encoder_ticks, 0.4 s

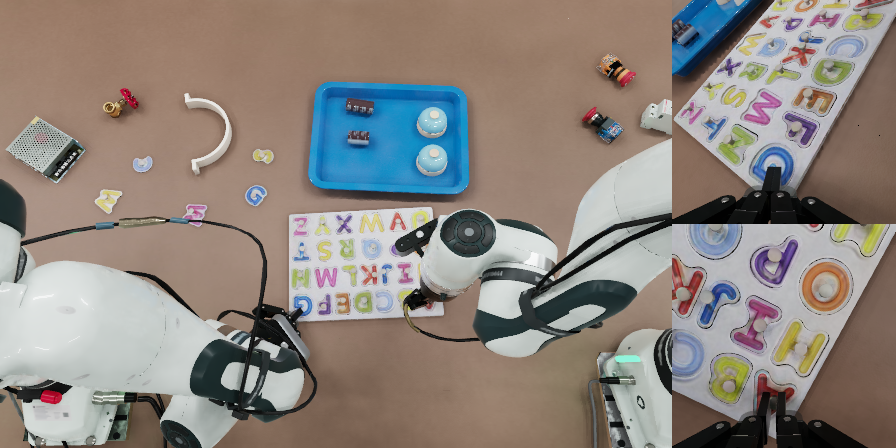R joints 62 13 8 -152 -6 165 45, 127 -131 24, 0 0 -100, 52 -85 0, 9. L joints -105 18 10 -154 107 139 -139, 90 132 22, 62 -36 -70, -74 -57 -36, 0. Camera -110 23 1043, 35 3 -93, 1 -100 -3
2752,2192,2137,314,1975,3925,2561,9,854,2248,2158,295,3267,3625,466,0

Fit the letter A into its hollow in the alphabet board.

2755,2203,2135,321,1973,3927,2563,0,856,2274,2155,305,3268,3635,461,0
